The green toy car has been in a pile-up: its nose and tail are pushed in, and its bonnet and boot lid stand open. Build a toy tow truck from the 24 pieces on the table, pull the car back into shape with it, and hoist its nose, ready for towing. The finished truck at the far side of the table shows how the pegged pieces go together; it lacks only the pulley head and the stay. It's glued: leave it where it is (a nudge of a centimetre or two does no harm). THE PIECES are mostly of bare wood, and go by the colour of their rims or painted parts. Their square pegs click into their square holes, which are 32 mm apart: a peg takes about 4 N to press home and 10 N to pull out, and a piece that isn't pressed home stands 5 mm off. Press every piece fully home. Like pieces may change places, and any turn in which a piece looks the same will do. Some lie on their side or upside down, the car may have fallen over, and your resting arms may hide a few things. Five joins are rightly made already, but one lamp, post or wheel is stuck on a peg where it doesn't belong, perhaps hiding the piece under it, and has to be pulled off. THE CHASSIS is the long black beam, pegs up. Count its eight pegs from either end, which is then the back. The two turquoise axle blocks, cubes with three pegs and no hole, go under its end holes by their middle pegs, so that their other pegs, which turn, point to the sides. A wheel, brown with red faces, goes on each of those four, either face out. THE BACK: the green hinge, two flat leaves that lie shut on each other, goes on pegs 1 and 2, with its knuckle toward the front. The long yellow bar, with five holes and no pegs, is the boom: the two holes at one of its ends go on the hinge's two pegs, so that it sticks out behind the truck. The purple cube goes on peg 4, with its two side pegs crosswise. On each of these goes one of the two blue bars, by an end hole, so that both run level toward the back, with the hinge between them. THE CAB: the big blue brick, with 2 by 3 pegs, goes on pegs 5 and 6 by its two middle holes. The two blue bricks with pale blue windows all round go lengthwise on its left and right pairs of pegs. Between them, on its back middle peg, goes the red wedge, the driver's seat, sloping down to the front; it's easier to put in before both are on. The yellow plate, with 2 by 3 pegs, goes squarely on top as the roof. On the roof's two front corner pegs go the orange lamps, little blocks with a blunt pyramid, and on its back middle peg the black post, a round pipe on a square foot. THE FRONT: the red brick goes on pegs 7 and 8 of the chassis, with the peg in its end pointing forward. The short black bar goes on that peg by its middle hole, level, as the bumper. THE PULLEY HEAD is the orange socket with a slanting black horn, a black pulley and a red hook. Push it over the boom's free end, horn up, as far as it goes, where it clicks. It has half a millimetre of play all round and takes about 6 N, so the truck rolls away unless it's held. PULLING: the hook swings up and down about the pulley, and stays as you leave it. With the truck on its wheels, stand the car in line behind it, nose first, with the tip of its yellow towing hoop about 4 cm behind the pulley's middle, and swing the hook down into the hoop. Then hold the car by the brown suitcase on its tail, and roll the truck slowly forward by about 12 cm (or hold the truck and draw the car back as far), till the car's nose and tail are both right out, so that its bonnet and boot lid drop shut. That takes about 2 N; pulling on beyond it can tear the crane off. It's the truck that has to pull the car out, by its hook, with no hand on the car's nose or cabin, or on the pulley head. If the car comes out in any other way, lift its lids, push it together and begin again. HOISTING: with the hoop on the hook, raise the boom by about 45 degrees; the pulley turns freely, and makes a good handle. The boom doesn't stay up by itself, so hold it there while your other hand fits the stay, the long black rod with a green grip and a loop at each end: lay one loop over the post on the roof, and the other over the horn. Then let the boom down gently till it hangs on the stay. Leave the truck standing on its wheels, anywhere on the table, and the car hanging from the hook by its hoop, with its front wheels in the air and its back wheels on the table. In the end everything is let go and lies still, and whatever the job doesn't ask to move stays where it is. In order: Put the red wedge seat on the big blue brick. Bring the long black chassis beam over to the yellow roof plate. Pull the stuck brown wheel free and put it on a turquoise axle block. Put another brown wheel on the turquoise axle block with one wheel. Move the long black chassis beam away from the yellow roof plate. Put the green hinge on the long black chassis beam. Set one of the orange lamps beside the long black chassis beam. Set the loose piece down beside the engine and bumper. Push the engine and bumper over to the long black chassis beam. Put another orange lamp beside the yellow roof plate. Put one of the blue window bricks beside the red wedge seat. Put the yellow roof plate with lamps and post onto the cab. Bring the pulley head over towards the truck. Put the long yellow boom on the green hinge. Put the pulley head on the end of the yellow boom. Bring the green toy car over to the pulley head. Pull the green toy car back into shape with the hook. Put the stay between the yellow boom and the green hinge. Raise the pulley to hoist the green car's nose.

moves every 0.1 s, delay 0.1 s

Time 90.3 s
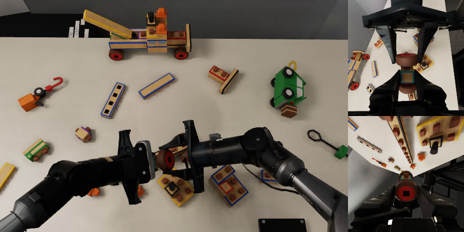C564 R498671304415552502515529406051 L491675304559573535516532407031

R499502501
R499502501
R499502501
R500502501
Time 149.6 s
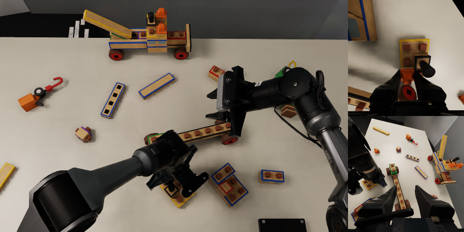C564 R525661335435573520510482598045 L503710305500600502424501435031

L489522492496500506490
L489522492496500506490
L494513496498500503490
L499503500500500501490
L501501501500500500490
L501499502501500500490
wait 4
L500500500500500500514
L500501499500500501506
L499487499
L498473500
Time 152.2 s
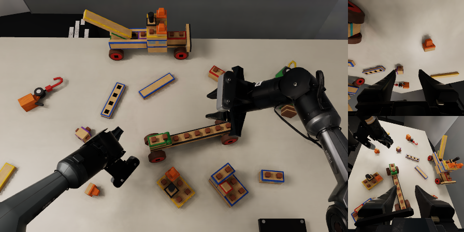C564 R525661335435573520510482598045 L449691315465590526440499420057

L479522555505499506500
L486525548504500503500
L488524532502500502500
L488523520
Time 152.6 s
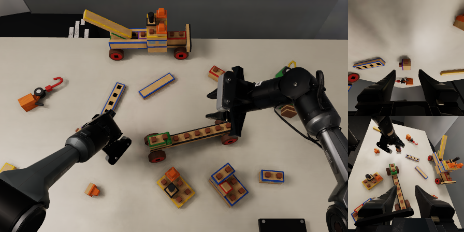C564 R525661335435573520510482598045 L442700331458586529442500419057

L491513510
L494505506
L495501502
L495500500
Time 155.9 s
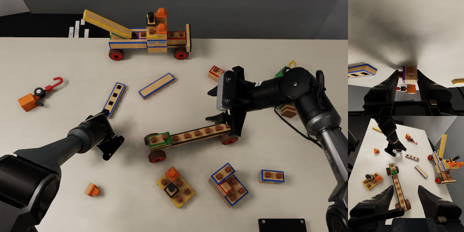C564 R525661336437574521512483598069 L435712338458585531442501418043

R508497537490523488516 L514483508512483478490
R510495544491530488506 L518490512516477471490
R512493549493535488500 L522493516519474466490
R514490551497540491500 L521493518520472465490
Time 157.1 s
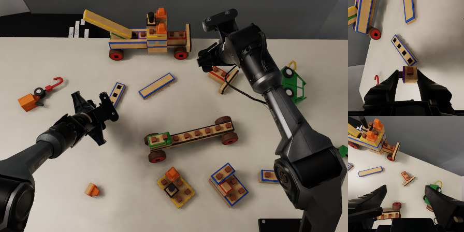C564 R537662375506585552596482520094 L446704352504579561549551429043

R509533523515539500500 L508482517514476459490
R507538518518534499500 L509482514512478458490
R506545513518531499500 L509483511510481459490
R502548510520527499500 L508485507507485462490
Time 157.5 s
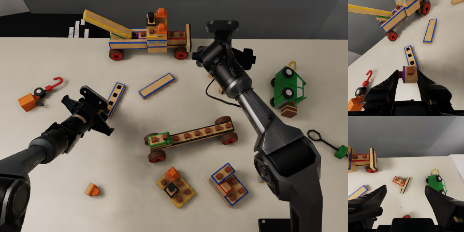C564 R541675381531577556595481473094 L448700357518565573583530453042

R499548509521523499500 L508487505505489467490
R494544508523517500500 L507499504504493478490
R491540507523513501500 L505510503503496487490
R490535508521508502500 L502509503503498494490
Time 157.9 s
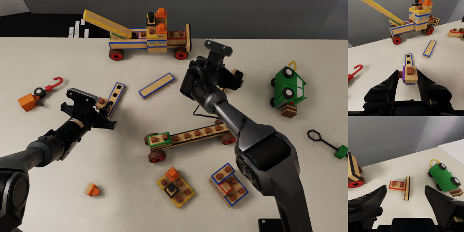C564 R542691383548564560583489446094 L450700358528555579593504465042

R490532508519505502500 L500502503503499497490
R497527512512502501500 L500495504503499498490
R503523515507500500500 L500493504503499498490
R503514512503498499500 L499494503502499498490
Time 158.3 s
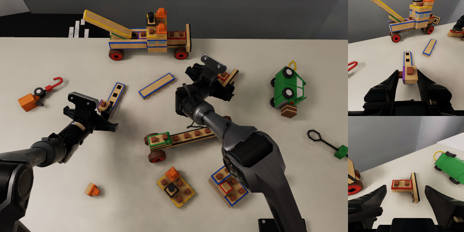C564 R540702385551554567579502439094 L450703357529555579594501465043

R502504509 L499494503502499498490
R500498506 L500495503
R498497505 L500496502
R499497504 L500496502
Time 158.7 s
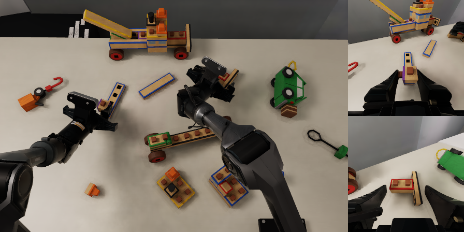C564 R541705386551553568580502439094 L450702358529554579594501465042

R499497504 L500497501
R499498504 L500498501
R499499503 L500498501
L500498501
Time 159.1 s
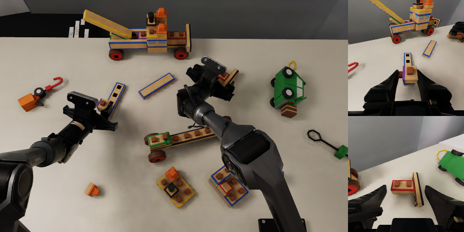C564 R541705387550552569580502440094 L450702358529553580594501466042

hold
L500498501
hold
hold
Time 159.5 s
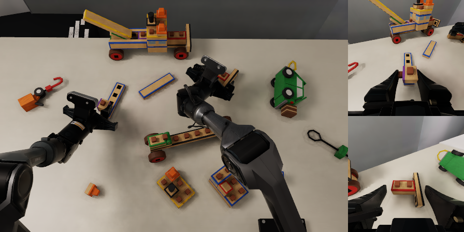C564 R541705387550552569580502440094 L450701358529553580594500466042

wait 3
L500504500
L500507500500500499490
L500509501
L500512501500500499490
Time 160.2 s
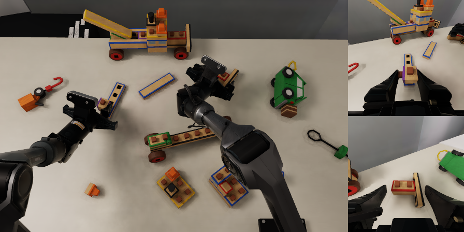C564 R541705387550552569580502440094 L450701358529552580594500466043

L499510500
L499507499
L499506499
L500506498
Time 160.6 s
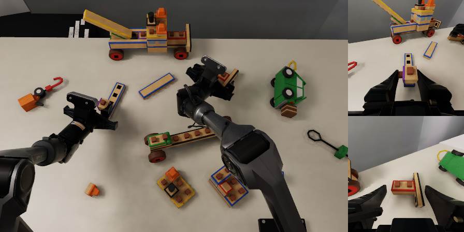C564 R541705387550552569580502440094 L450703359529551581594498467043

L500506498
L500506498
L500505498
L500504498
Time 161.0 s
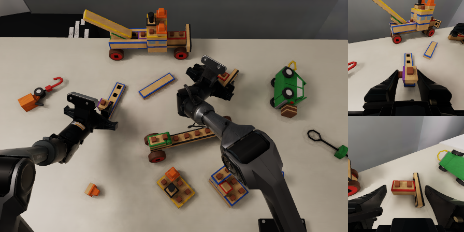C564 R541705387550552569580502440094 L450703359529551581594499466043

L500503498
L500502499
hold
hold
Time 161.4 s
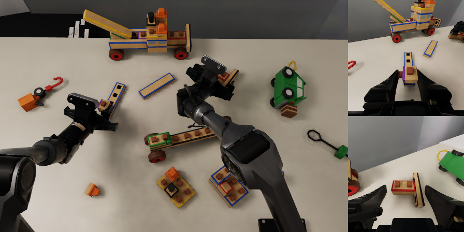C564 R541705387550552569580502440094 L450704359529552580594499466043

hold
L500502499
L500505499
L500504499
L500502499
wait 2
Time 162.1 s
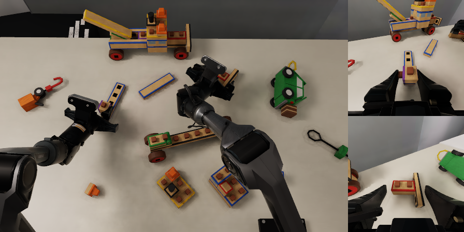C564 R541705387550552569580502440094 L450705358529552580594499466043

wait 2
L498516492496500501490
L497532484491500502490
L496541479488499503490
L495550475485499504490
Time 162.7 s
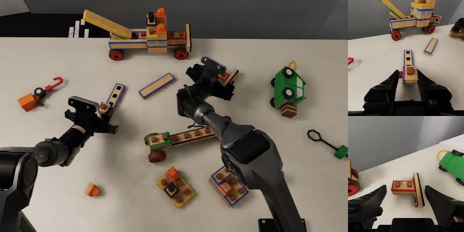C564 R541705387550552569580502440094 L450707357529552580594498466043

L495545476485500504490
L495542477485500504490
L495543477484499504490
L495542478484500504490
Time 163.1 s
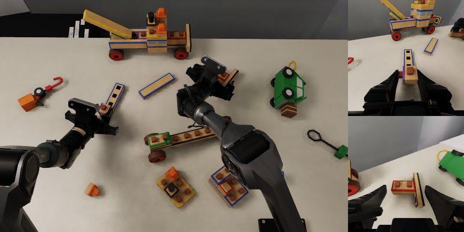C564 R541705387550552569580502440094 L450707357529550581594499466043

L496525488490500503490
L499507498495500501490
L500502501497500501490
L501497504499500501490
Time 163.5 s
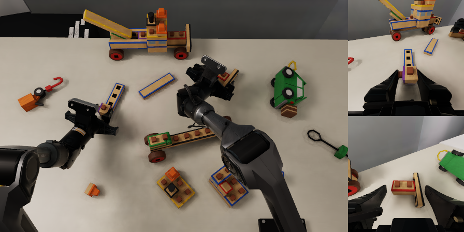C564 R541705387550552569580502440094 L450707357529550581594499466043

L501499503
L500500502
hold
hold
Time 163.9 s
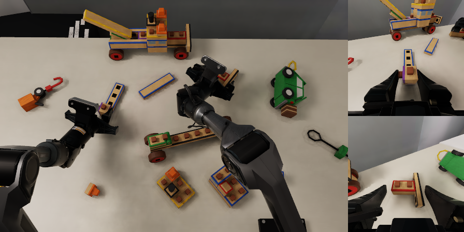C564 R541705387550552569580502440094 L450707358529551581594500467043

hold
hold
hold
hold
hold
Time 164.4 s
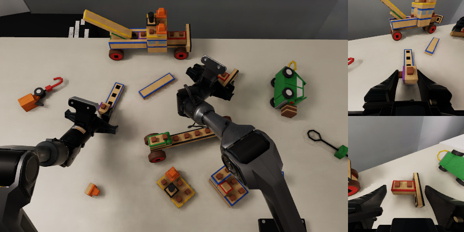C564 R541705387550552569580502440094 L450708358529551581594500467043

hold
hold
R505505505
R510509511
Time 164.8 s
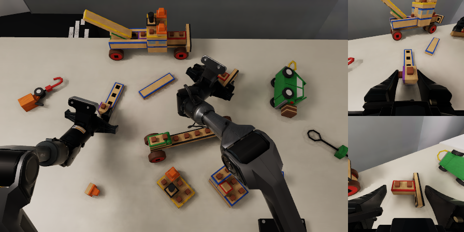C564 R541705387550552569580502440094 L450708358528552581594500467043

R513511515
R513511516
R508508512
R504505508
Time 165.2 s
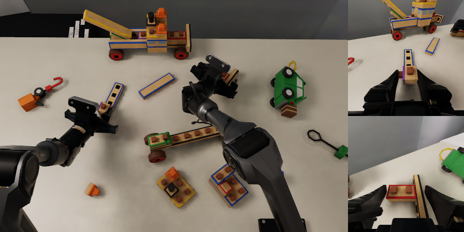C564 R545709392551552569579503439094 L450708358528552581594500467043

R501501505
R500500503
R500499502499499498472
R500499501499499498472
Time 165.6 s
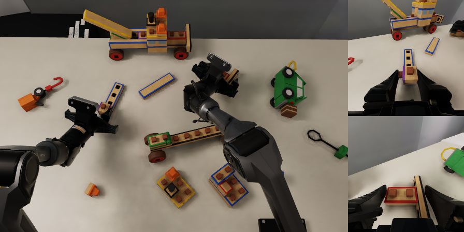C564 R546710393550552569580503439088 L450708358528552581594500467043

R500499501500499499485
R500500500500500499488
R500500500500500499488
R500499500500500499488
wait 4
R500488497498499500490 L500500500500500500515
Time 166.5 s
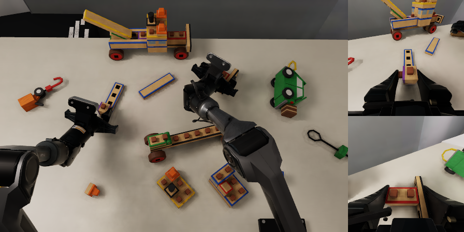C564 R546709393550552569580502440079 L450708358528552581594500467043

R499477495496498501490 L500500499501500500515
R492476483486491503490 L500500499501500500510
R485480471478485507490
R475486459473476510490 L496493488
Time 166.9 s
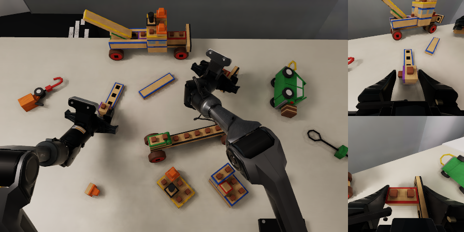C564 R544704391547558567583496445079 L450708358528552581594500467056

R466489452473470513490 L492485478
R460486448479465516490 L484474462500499504500
R456482447485462518490 L479467452499498507500
R457476449495463519490 L467475470493495518500
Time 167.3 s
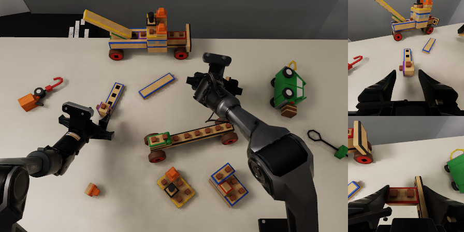C564 R536699374519580556597494476079 L447701349527551581594502467056

R459472451503464520490 L458486492488493528500
R473471455514470518490 L468497512481497530490
R486469459522475516490 L484501522476501525490
R510472465528486509490 L509502521475507515495
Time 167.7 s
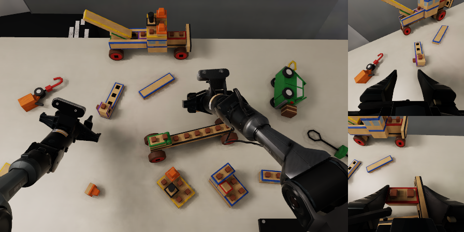C564 R526692356481580556598512516079 L436695348507566574592524470049

R513478481522495505490 L522505513479511507500
R525480484524501502490 L543506510476519500500
R534483485523505498490 L564502513478526495500
R544485483523508495490 L579497516479532491500
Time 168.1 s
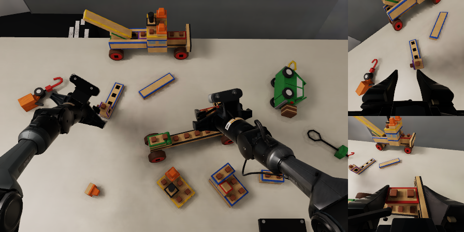C564 R531688346471565570595511529079 L444694355510583556584523451047

R533496491517507496490 L577500523485530490500
R520506498511506499490 L569506530488526490500
R509504502507504502490 L553517530492519492500
R505501503504503502490 L541525528494513494500
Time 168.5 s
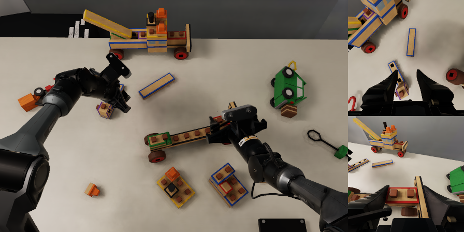C564 R539689342477555580596501527079 L468694365532587536566506425047

R503497502503502502490 L528529518496508496500
R503496502503502502490 L519530510497504498500
R503496502503502502490 L511520503498502499500
R503496502503502502490 L507509502
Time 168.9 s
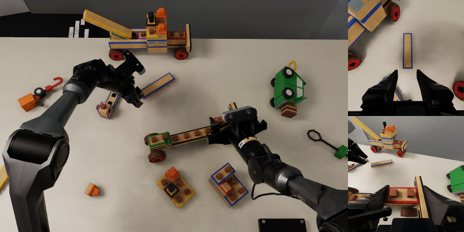C564 R540689342477554581596501526079 L476704371538588529560500420047

R503497502502502502490 L504501503
R502499501 L503499504
L503499503
L503499503
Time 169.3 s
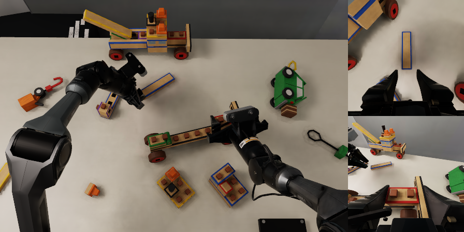C564 R540688343478552582597502525079 L477705371538588528560500420047

L503500502
L502501501
hold
hold
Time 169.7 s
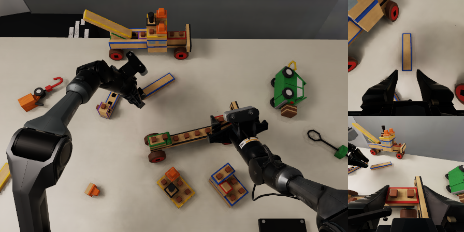C564 R540689343478552582597502525079 L477705371539588529560500420047

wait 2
R500503500
R500506500
R500508500
R500508500
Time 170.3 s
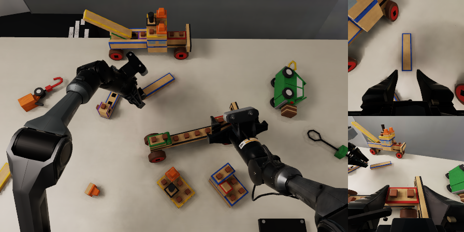C564 R540690343478552582597502525079 L477705371539588529560500420047

R500505500
hold
hold
hold
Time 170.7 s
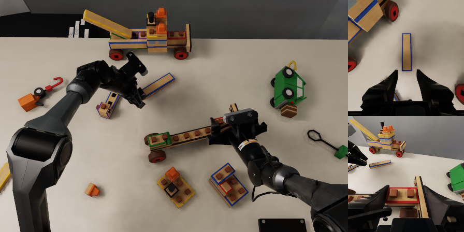C564 R541692343478552582597502525079 L477705371539588529560500420047

hold
R500501500
R499503500
R499504500
R499504500
R499503499
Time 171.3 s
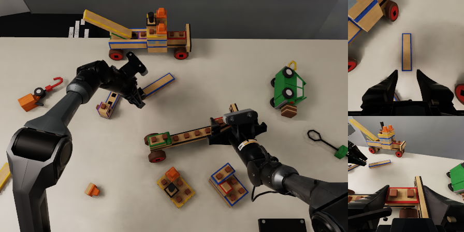C564 R541692343478552583597502524079 L477705371539588529560500420047

R499503499
R499503498
R499503498
R499503498
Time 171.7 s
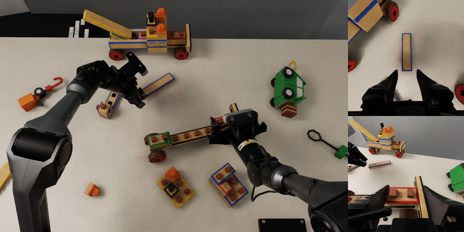C564 R541692343478551583597503524079 L477705371539588529560500420047

R499503498
R499503498
R499503498
R499503499
R500502499
R500502499
R500502499
R500502499
R500502499
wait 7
R500501499
R500501498
R500501497
R500501497
R501501497
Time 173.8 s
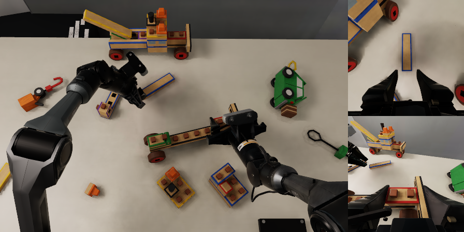C564 R540692343478551583597503524079 L477705371539588529560500420047

R501501498
R501501498
R501501498
R501501498
R501501498
R501501498
R501501498
hold
R500495503
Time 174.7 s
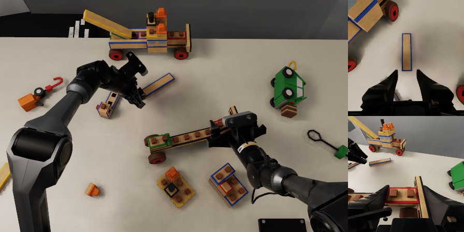C564 R540694342478553582597502525079 L477705371539588529560500420047

R500495503
R500496503
R499496502
R499496502
R499496502
R500496502
R499497502
R499497502
R499497502
R500497502
R499497502
R499497501
R499498501
R500498501
R500498501
R500499501
R500500500
R503517491495500498490
R507534482490500495490
R510548475486500494490
R513561469482500492490
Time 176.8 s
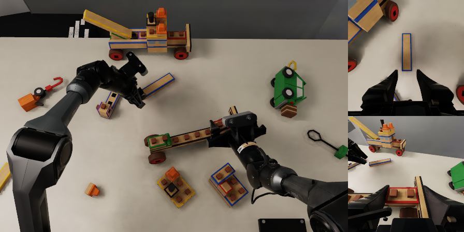C564 R540694342478552582597502525079 L477705371539588529560500420047

R512558470481500493490
R511551472482500493490
R511548471482499493490
R511547472482499493490
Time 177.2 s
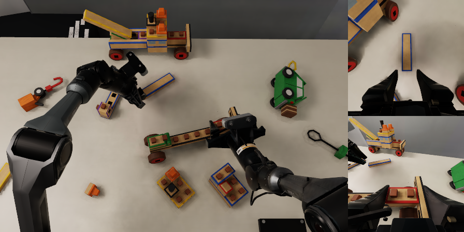C564 R540695342478551583597503524079 L477705371539588529560500420047

R507526483489499495490
R502505495496500498490
R501502498497500498490
R500497501499499499490
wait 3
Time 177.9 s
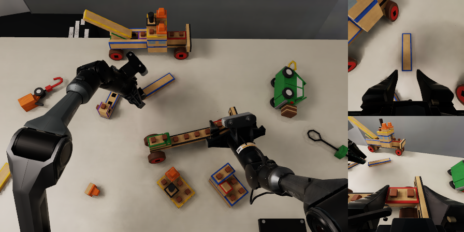C564 R540695342479552583597503523079 L477705371539588529560500420047

hold
L504508503
L507515506
L509519507500501499500
